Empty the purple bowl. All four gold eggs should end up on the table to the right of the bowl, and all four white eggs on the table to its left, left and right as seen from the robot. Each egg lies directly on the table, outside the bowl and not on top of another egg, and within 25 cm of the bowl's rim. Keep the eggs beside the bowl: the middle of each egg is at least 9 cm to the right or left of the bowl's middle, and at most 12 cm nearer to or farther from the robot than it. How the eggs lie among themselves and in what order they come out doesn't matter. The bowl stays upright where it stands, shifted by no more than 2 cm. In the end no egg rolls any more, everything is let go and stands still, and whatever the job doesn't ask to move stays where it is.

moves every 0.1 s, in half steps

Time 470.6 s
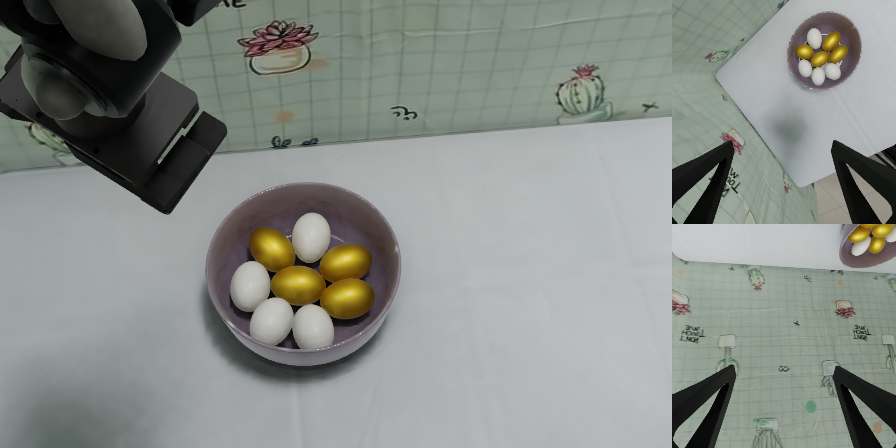C558 R566614331482560578402498479089e620629246 L462617339495595530585520451089e433559257

L520524517499506499460
L539544534499512499460
L564580552494526497474
L578594560492536494494e522542582
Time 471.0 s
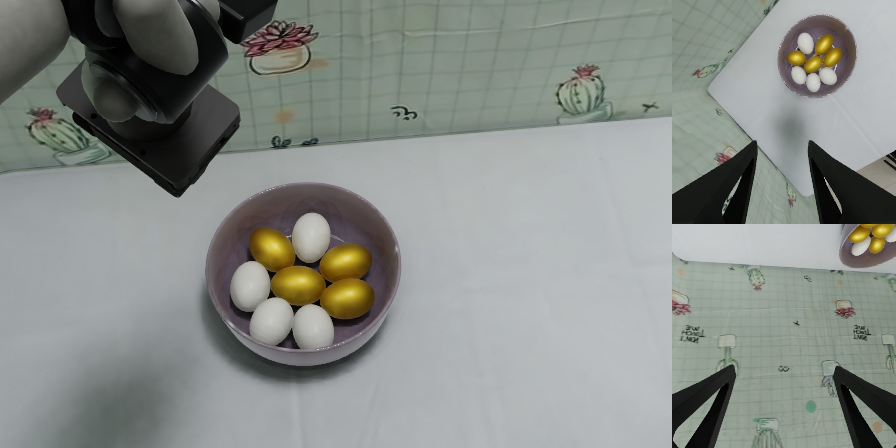C558 R566614331482560578402498479089e620629246 L470628346499596527578518440047e435565268

L581606560487542493500e529548584
L580604559489546494500
L583602562489548494500
L580608553487550496500
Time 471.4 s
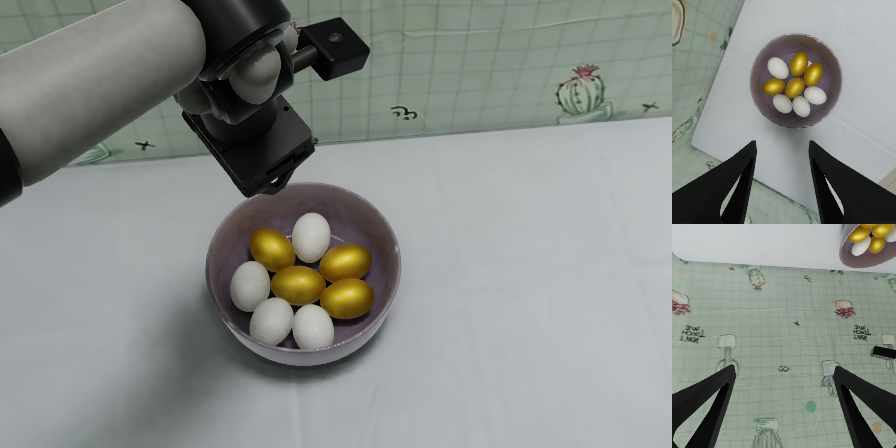C558 R566614331482560578402498479089e620629246 L484649359509598517556509418048e442575284

L574614548487550498500
L572614548487548498500
L566614542489542500500
L559618535490538501500
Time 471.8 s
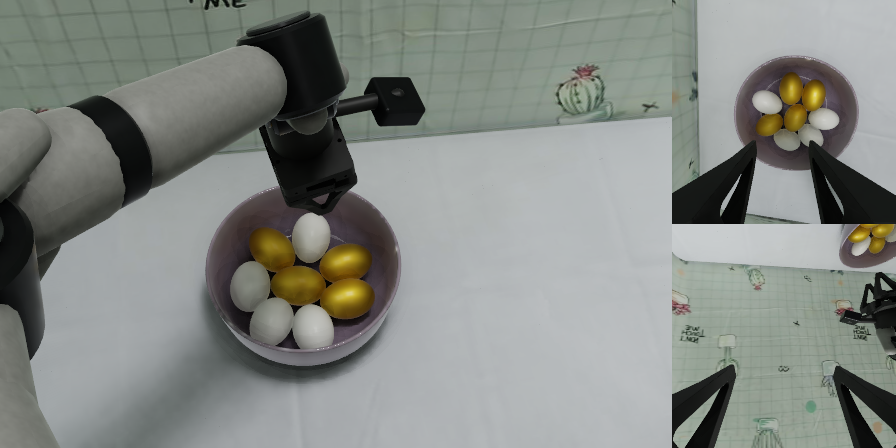C558 R566614331482560578402498479089e620629246 L495673369511599506529502404048e454586295

L544600516493528498500
L527576505496518499500
L513538502499508499500
L503512503
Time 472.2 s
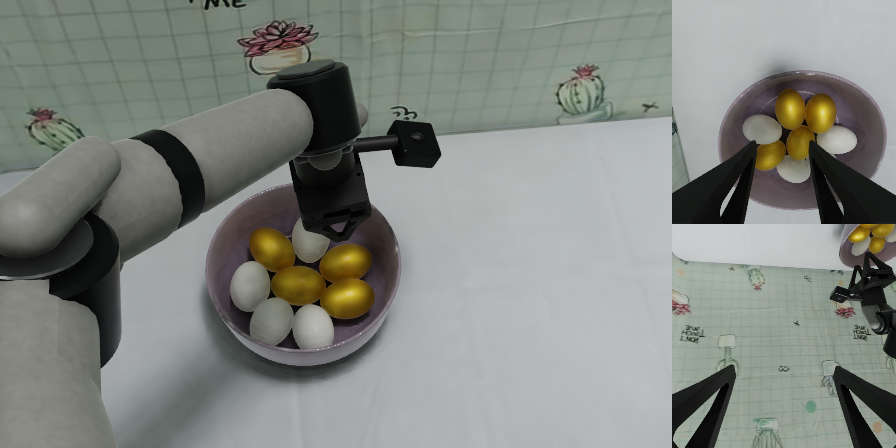C558 R566614331482560578402498479089e620629246 L499686370512599501519499402048e460595300

L506498503
L506496503
L506496503
L506496503
L503498503
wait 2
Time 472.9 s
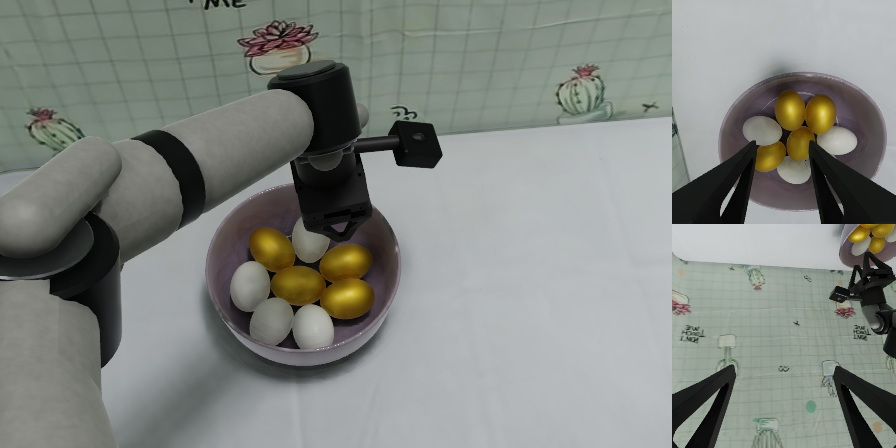C558 R566614331482560578402498479089e620629246 L499686370512599501519499402048e460596300

hold
L506522494500482500500
L513546487500462500500
L520564483497460500500
L517568489496468499500
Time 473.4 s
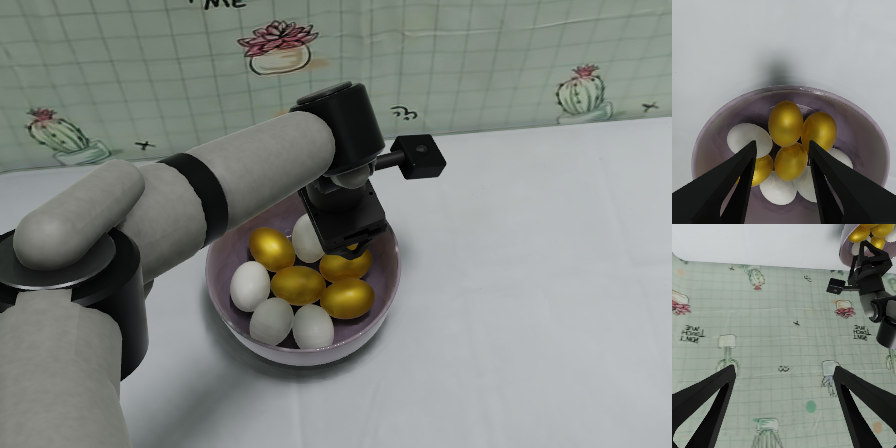C558 R566614331482560578402498479089e620629246 L501693368511599504536500407048e461601301

L509558497499480499500
L506552494499492499500
L506542497
L504534501
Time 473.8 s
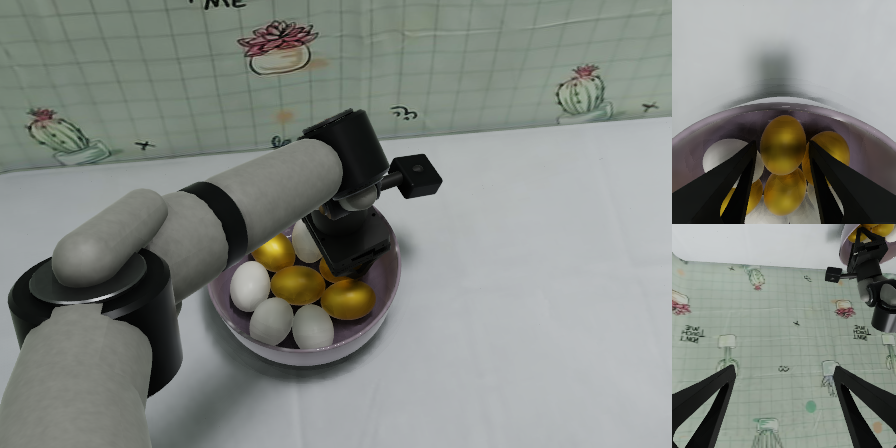C558 R566614331482560578402498479089e620629246 L502704368511599504544499410048e465609302

L506526500
L506522500
L503512500500500500488
L501506501500500500488
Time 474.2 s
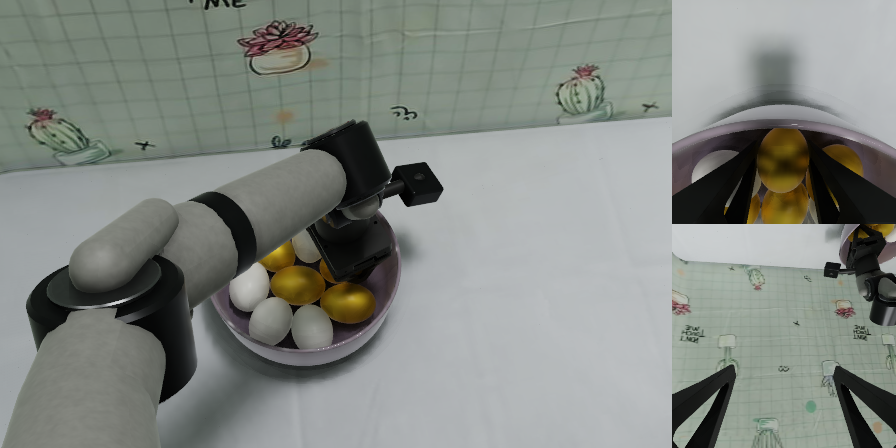C558 R566614331482560578402498479089e620629246 L503707368511599504544499410044e466611302

L501502501500500500492
L501502499500500500493
L501502499500500500493
hold
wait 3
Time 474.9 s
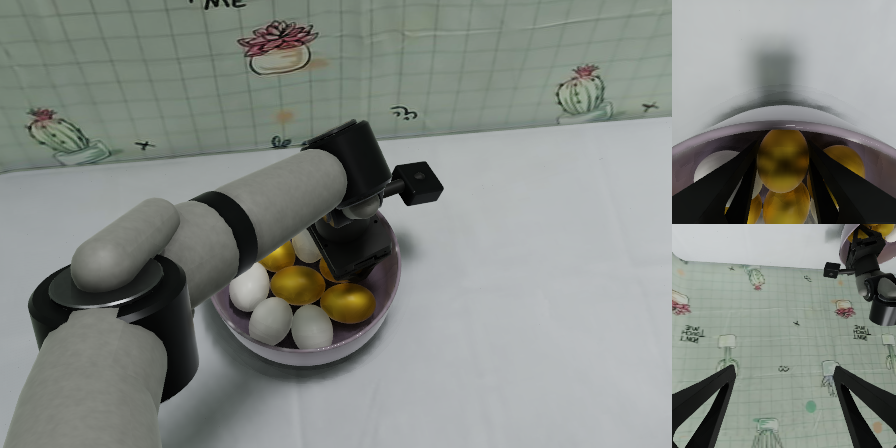C558 R566614331482560578402498479089e620629246 L503707368511599504544499410044e466611302

L500484497500500500460
L497464497
L500428494
L493398496
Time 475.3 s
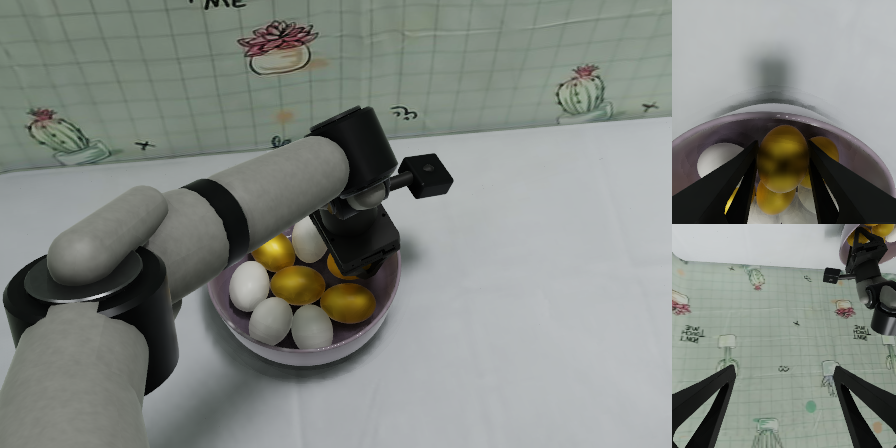C558 R566614331482560578402498479089e620629246 L505699366513599503543497410044e464607302

L530400482
L564416468503496503490
L601460457
L618496452
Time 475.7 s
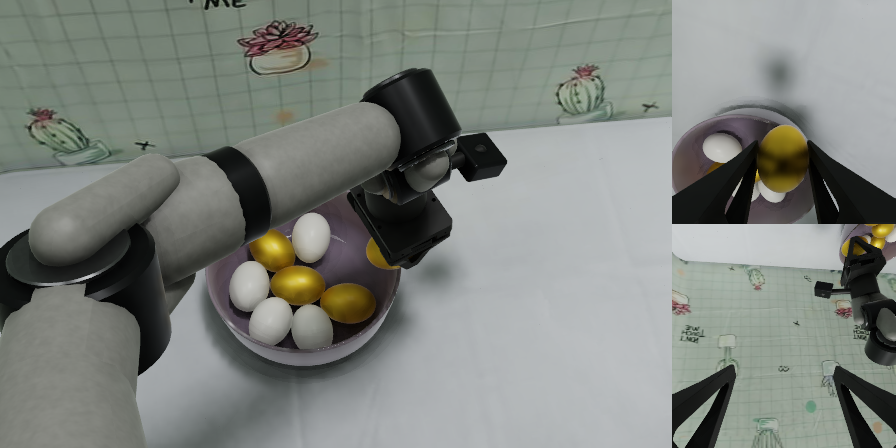C558 R566614331482560578402498479089e620629246 L518686360511599505545500411044e465603302

L617534448
L612552446
L588562459
L567566468499498501490e565538498
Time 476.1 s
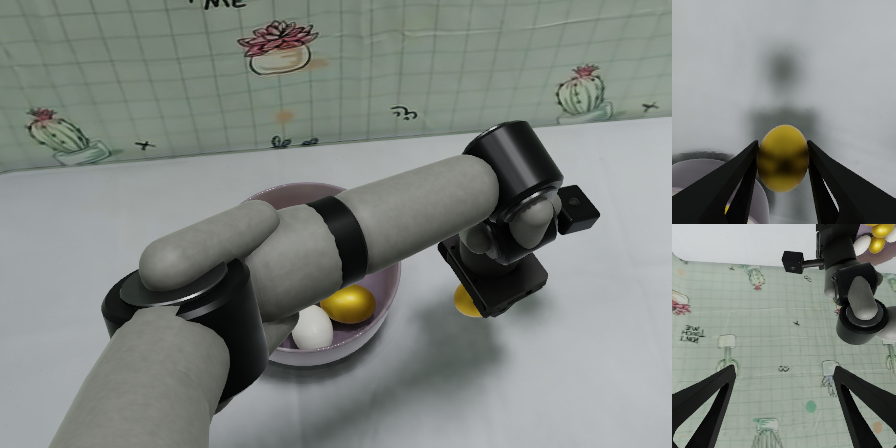C558 R566614331482560578402498479089e620629246 L539696351512599504545499410044e477615304

L543562481e552524496
L527556490
L514538500
L504528501
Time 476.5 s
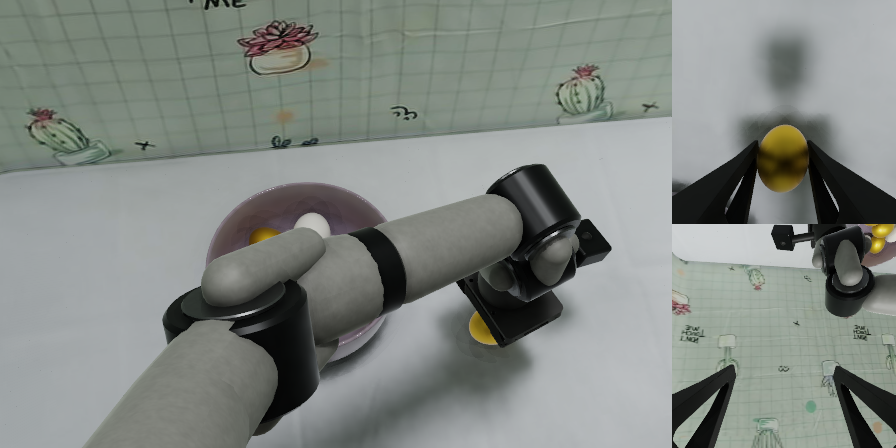C558 R566614331482560578402498479089e620629246 L543706349511599505545499411044e484619303

L500514500500500500517
L501504499500500500517
L501500501500500500515
hold
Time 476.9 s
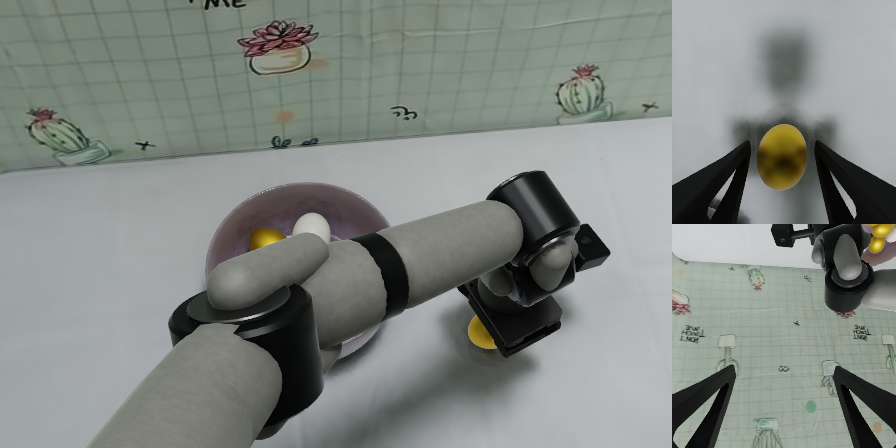C558 R566614331482560578402498479089e620629246 L544708349511599505546499411058e485619303

hold
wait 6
L499484499
L497470497
L489446497
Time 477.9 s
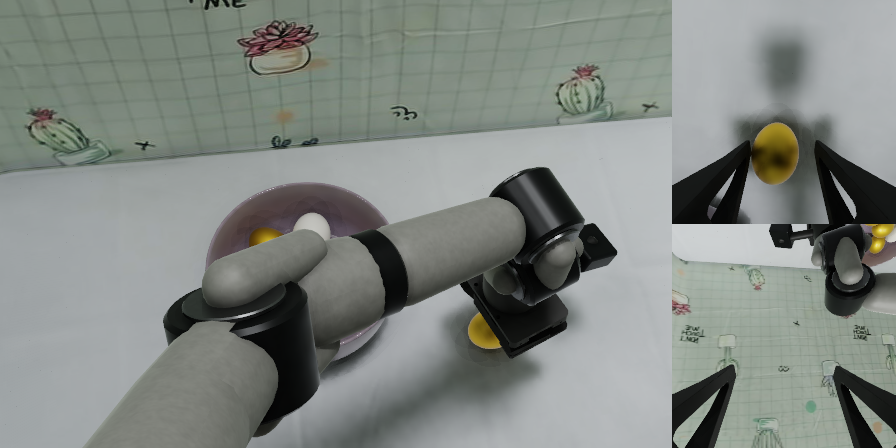C558 R566614331482560578402498479089e620629246 L545704348512599503545497411058e483618303

L474428505
L433426518499506501500
L401434524494514500500e426408499
L365446537492516500500e421394491
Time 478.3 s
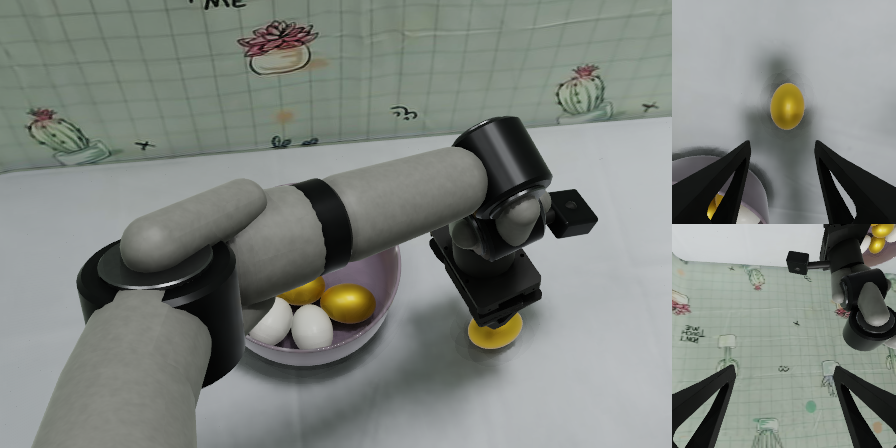C558 R566614331482560578402498479089e620629246 L533691350515599498538492408058e472606303

L355454541492518500500
L358464541493518501500
L369474535492516500500
L398492527494510500500
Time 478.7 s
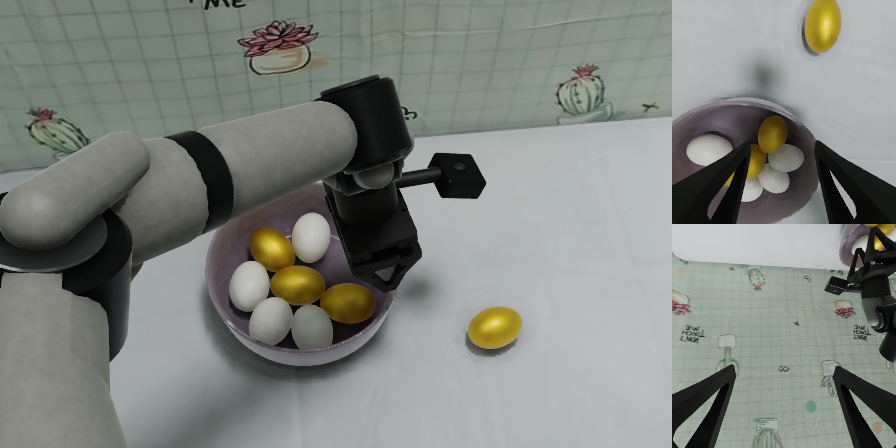C558 R566614331482560578402498479089e620629246 L510686356516598490526486404058e461593300

L423504522497506500500
L462508507
L486504500
hold
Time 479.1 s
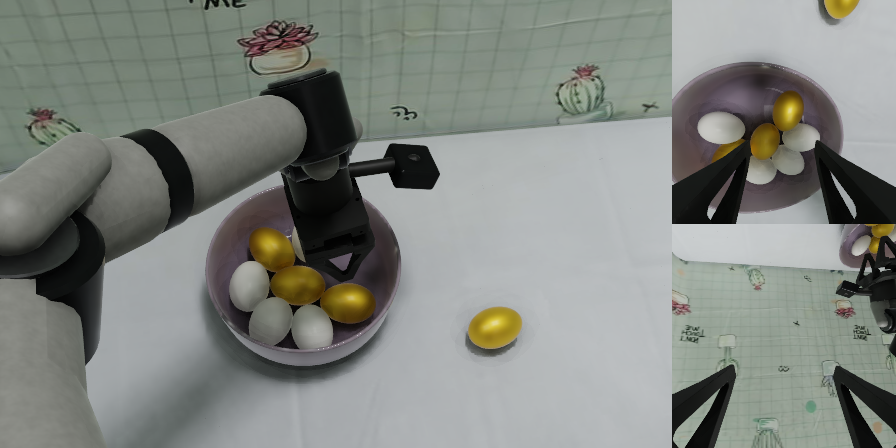C558 R566614331482560578402498479089e620629246 L499686359516598489524485404058e458592299

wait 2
L504524493500510500500
L509548486500522500500
L512562480499524501500
L510562482497518500500
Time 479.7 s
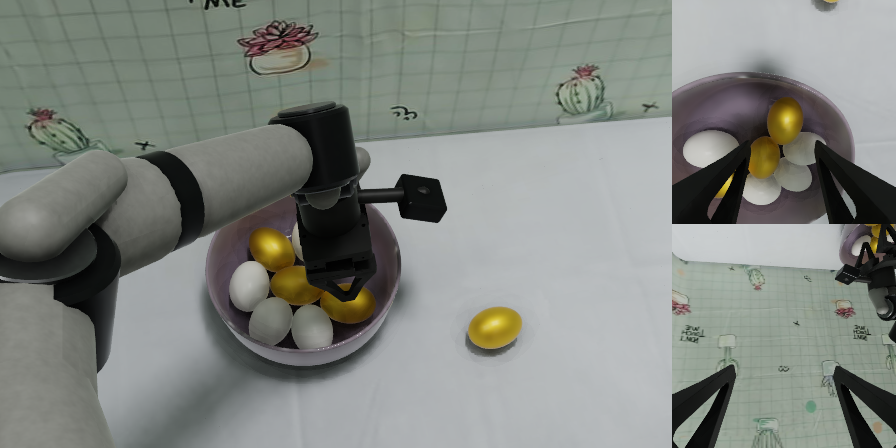C558 R566614331482560578402498479089e620629246 L501695357513598487511486402058e459596299

L510552490499508499500
L510546490
L507540493
L504534496
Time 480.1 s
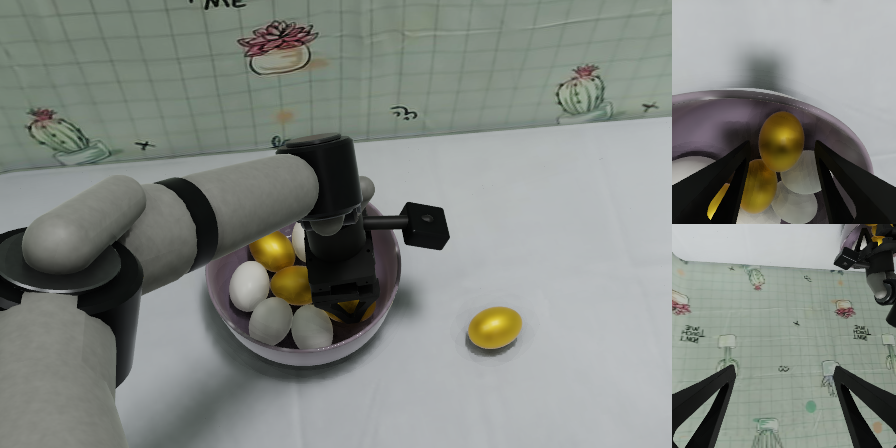C558 R566614331482560578402498479089e620629246 L503703355514598485509484402058e461601300

L503528497
L503522500
L503512500501500501477
L501506501501500501477
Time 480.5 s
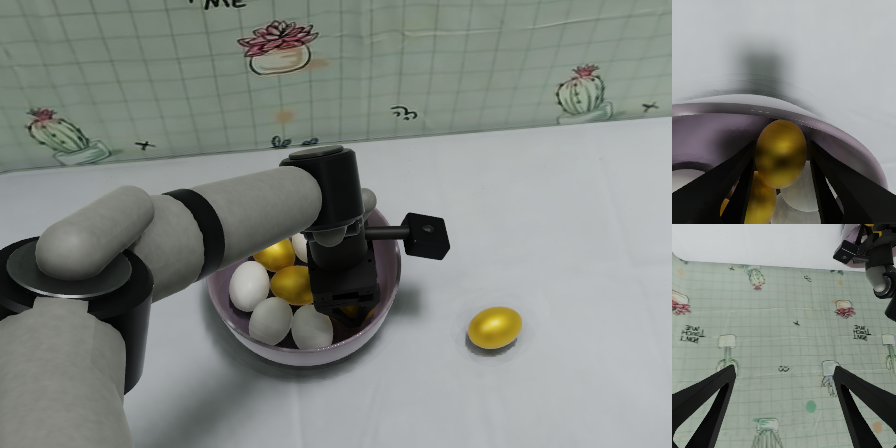C558 R566614331482560578402498479089e620629246 L503706354514598485508484402046e462604300

L500502503503500500488
L497502503503500500493
L499502501501500501493
L499502501501500501493
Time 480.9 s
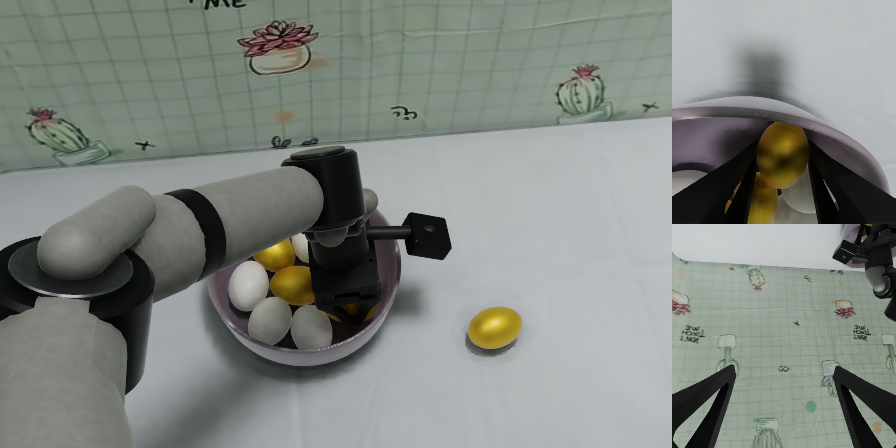C558 R566614331482560578402498479089e620629246 L503706355514598486508485402044e462603300

hold
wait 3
L497482503500500500460
L494462506
L503420514504506501490
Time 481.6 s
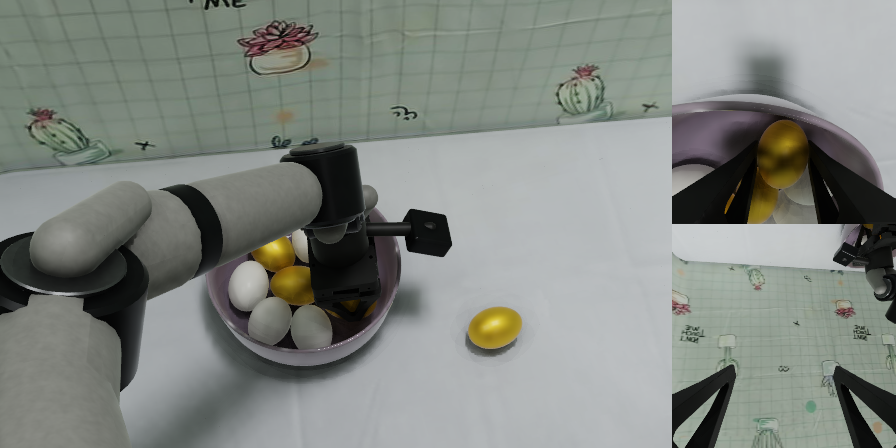C558 R566614331482560578402498479089e620629246 L503703355513598487507486401044e461601300

L508390520508510503490
L553394529517520503490
L592410534523528503490
L620472528527536502490
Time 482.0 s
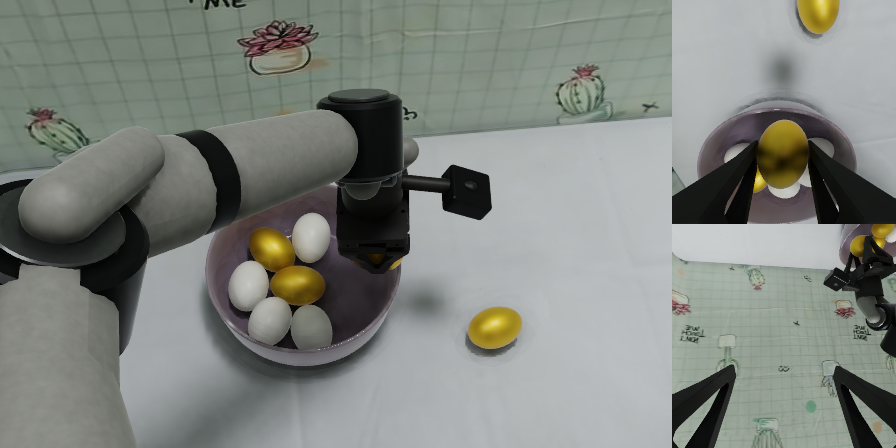C558 R566614331482560578402498479089e620629246 L513686361509600498492499400044e465592300

L635520524530540499490
L607566513523532497490
L568590501514524497490
L533584499509514497490
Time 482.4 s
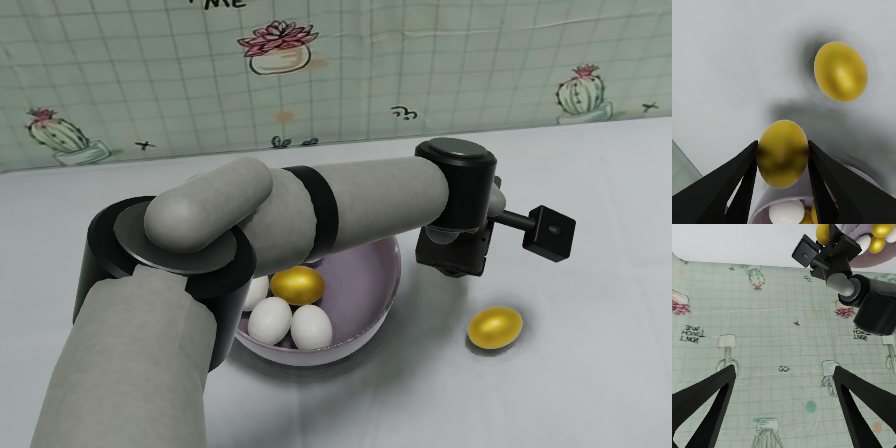C558 R566614331482560578402498479089e620629246 L532698364511599512471515405044e476600303

L518570499504506499490
L513550499
L514534495
L511514497500502497517
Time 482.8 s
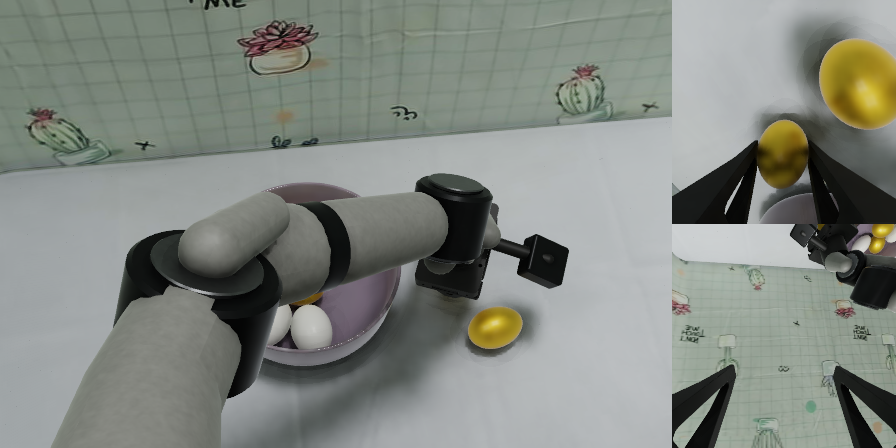C558 R566614331482560578402498479089e620629246 L533707364511598514470516406044e478608303

L503504500499502499517
L501498501499500499515
hold
hold
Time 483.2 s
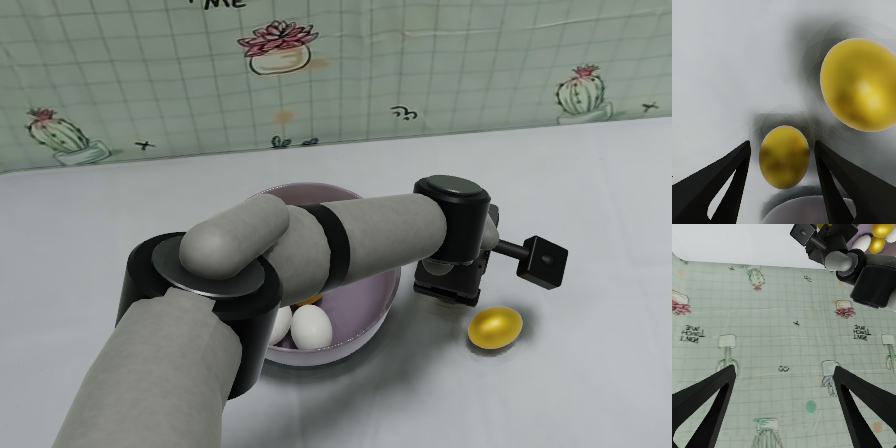C558 R566614331482560578402498479089e620629246 L533708365511598514470517406058e478608303

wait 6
L499486499
L497472497
L493444493500502500496
L483426494
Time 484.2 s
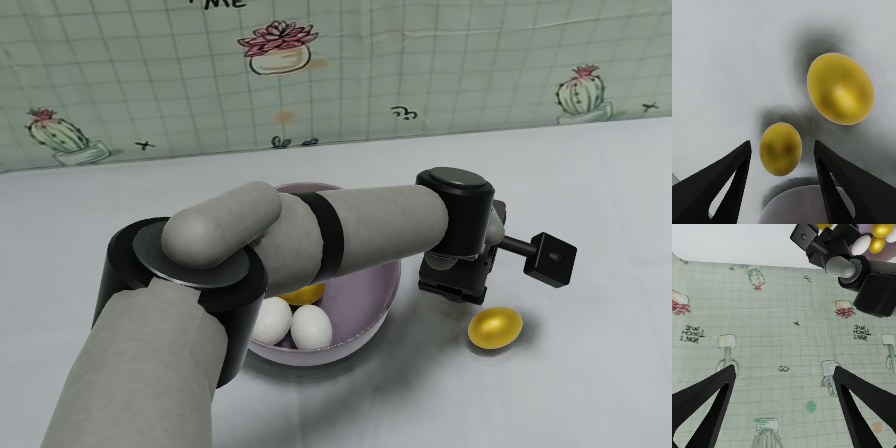C558 R566614331482560578402498479089e620629246 L533701362513598512468516407056e475602303

L455412488494526506500
L428408478484550507500
L394430477481568513500
L377458474480578517500
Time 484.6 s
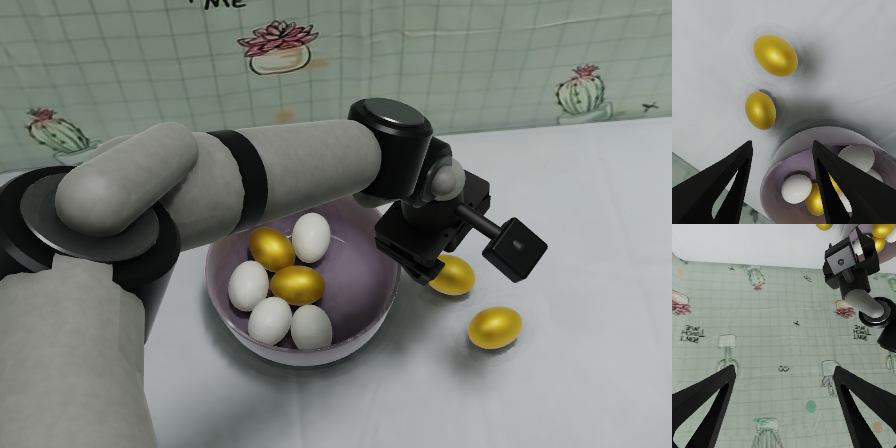C558 R566614331482560578402498479089e620629246 L521686356511599495433504426055e466589300

L372488469480578522500
L375500469483574522500
L401506476488552517500
L427510482494530511500
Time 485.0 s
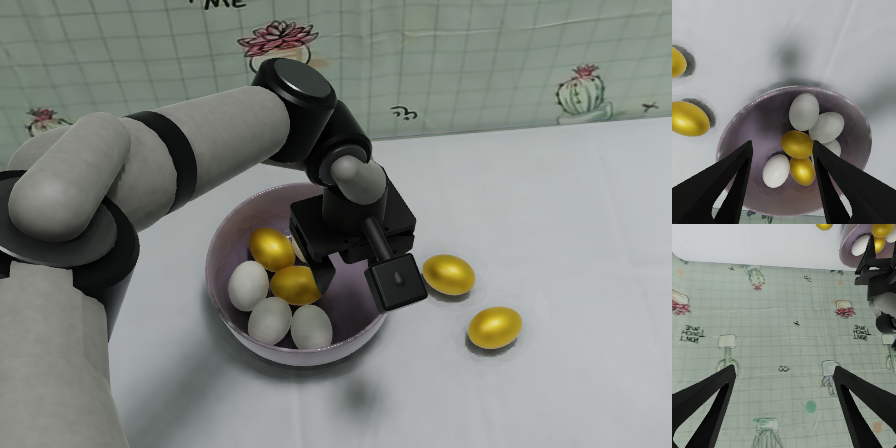C558 R566614331482560578402498479089e620629246 L500685350493598484408488463055e462587298

L461508491497514506500
L486502497
hold
hold
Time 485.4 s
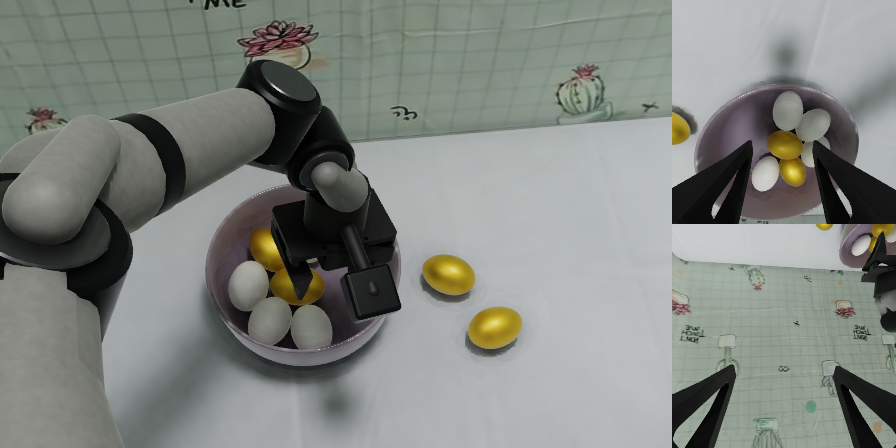C558 R566614331482560578402498479089e620629246 L496686350490598483407485467055e461588298

hold
L492526494500498500500
L486550489500496500500
L489564486500494500500
L489562489500494500500
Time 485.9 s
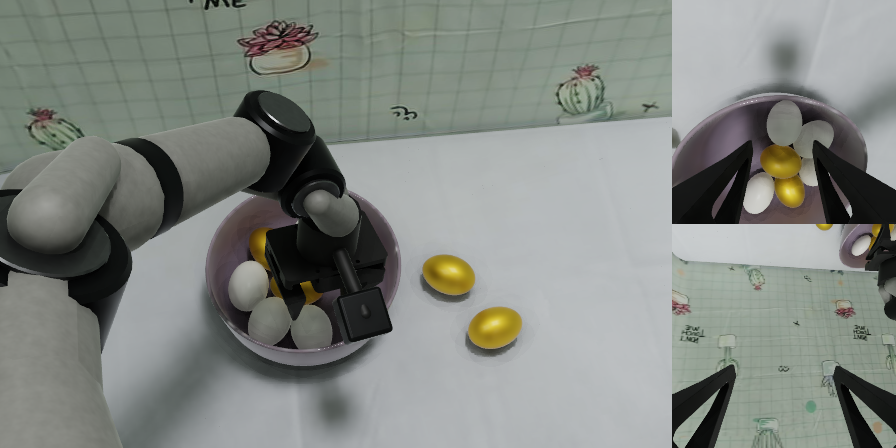C558 R566614331482560578402498479089e620629246 L494693347491598483407485466055e461591298

L494552494
L499548493
L503542494
L501536496
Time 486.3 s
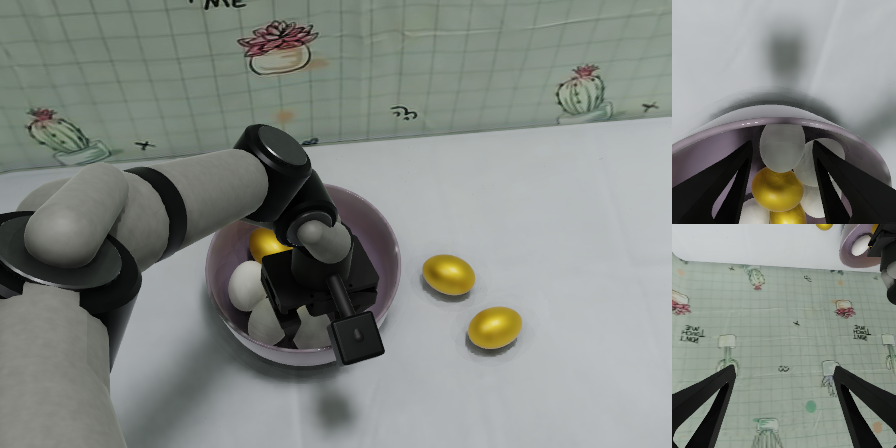C558 R566614331482560578402498479089e620629246 L493703346491598482408485464055e461597299

L500528500
L499522499
L501512501503498500481
L501506501503498500481
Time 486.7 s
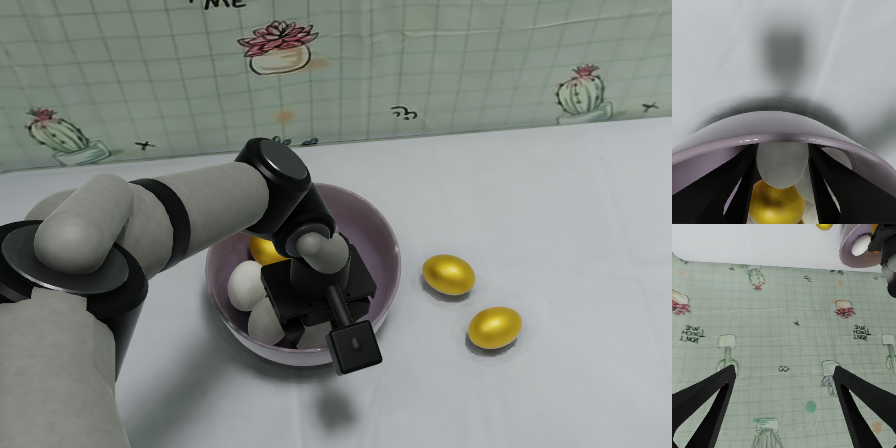C558 R566614331482560578402498479089e620629246 L492706346491598483408485464044e461599299

L501504501501500499491
L500502503500500500493
L503502503500500500493
L503504500500500500493
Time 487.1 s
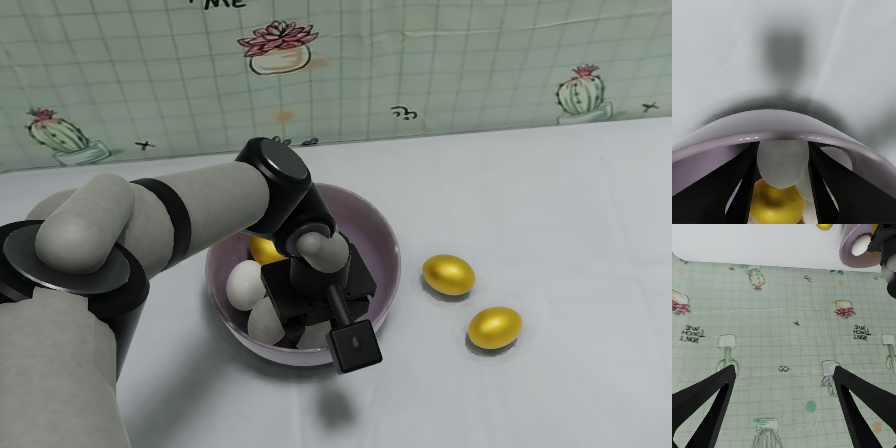C558 R566614331482560578402498479089e620629246 L492707346491598483408485463043e461599299

L501504499
L504502499
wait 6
L504484501500500500460
L504468504
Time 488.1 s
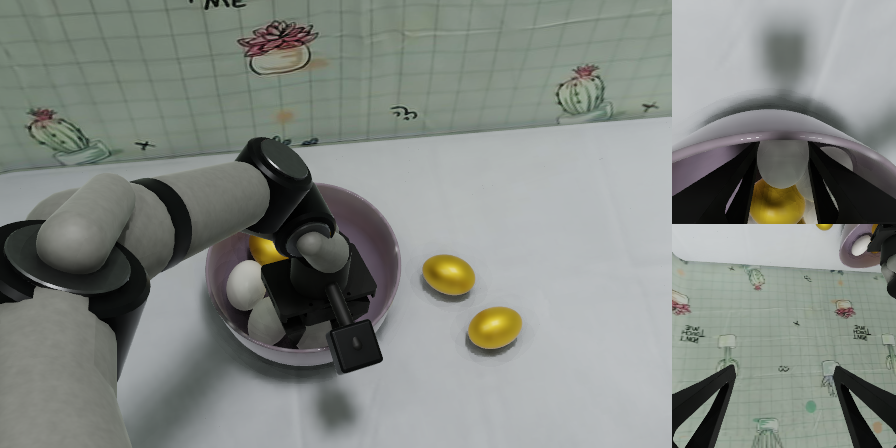C558 R566614331482560578402498479089e620629246 L492707346491598483408485463043e461599299

L489434508501490499490
L470408512503482500490
L422404515506452500490
L395412510506428497490
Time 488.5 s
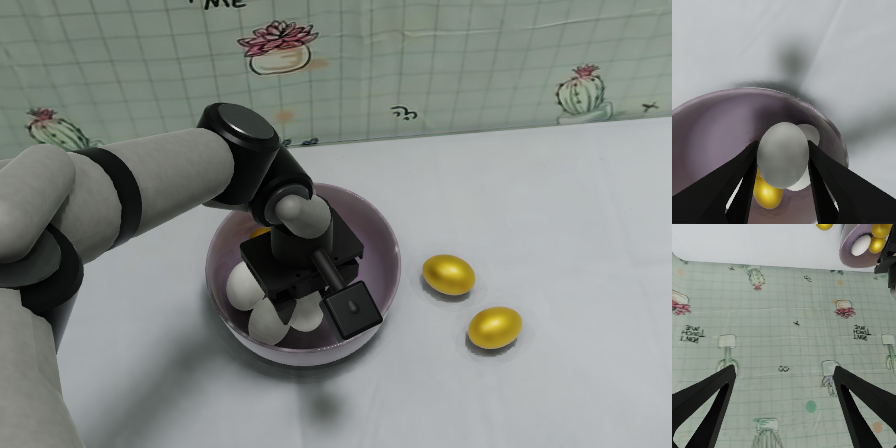C558 R566614331482560578402498479089e620629246 L490693346498598483414489450043e456589296

L374440500507418496490
L371466494509414497490
L388510492509416497490
L401542493509420497490
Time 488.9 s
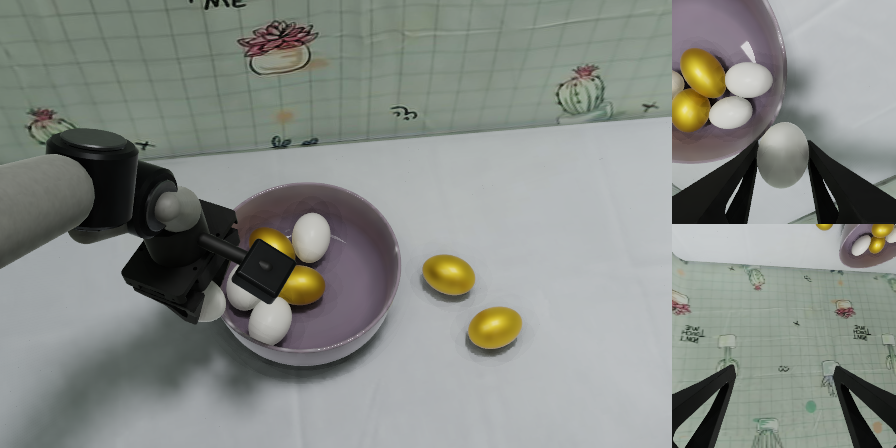C558 R566614331482560578402498479089e620629246 L463688346509599492464496407043e441581283

L435566494509436497490
L465584484504450496490
L490576490501472496490
L494564497500486500490
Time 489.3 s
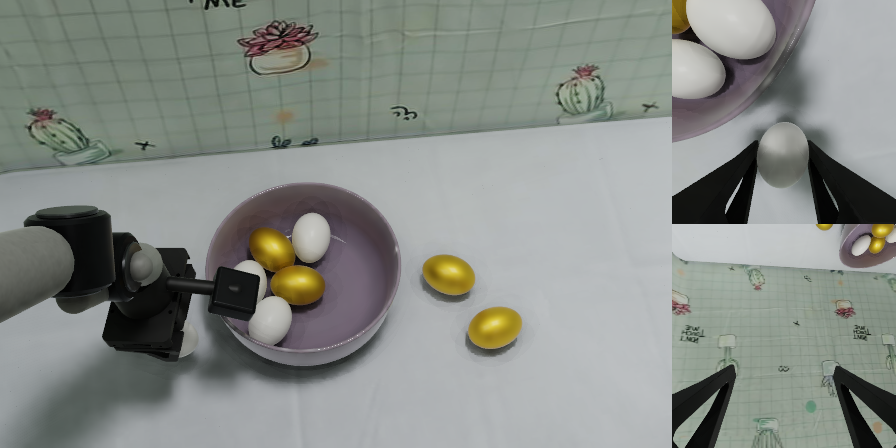C558 R566614331482560578402498479089e620629246 L456702343513599497492498400043e437589283

L497540506501494501490
L503524509
L501508507501500499517
L500500500500500500517
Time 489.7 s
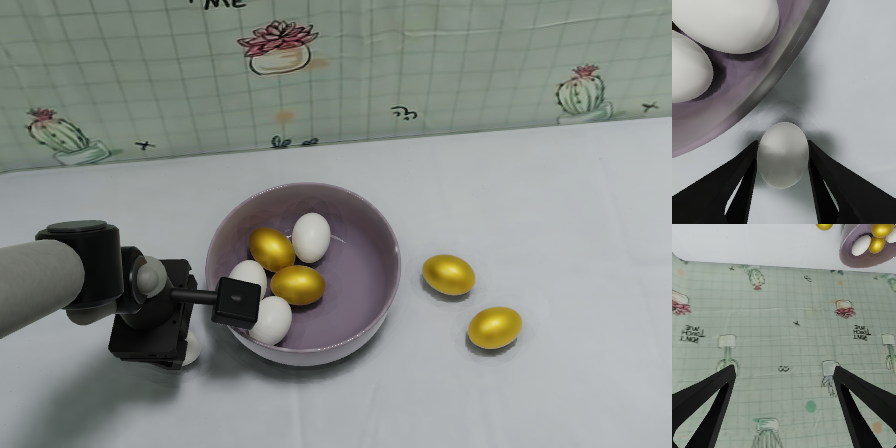C558 R566614331482560578402498479089e620629246 L456708343512599497494498400044e438593284

L500500500500500500515
hold
L499496504
L500496503
L500482503
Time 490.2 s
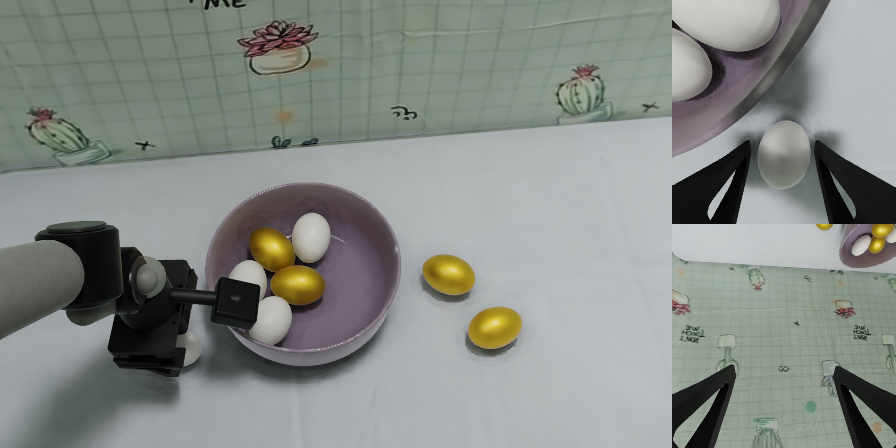C558 R566614331482560578402498479089e620629246 L456708343512599497495498400058e438593284

L496470504
L496444504
L487424504
L511410517500500506500
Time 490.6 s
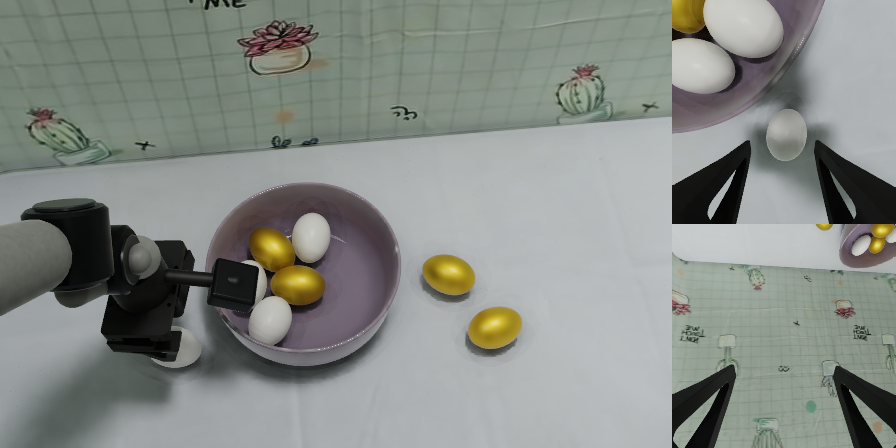C558 R566614331482560578402498479089e620629246 L456698344512599498494499400058e438587282

L541404530501502507500
L584428543501504510500
L613454552501506510500
L627480552501508510500
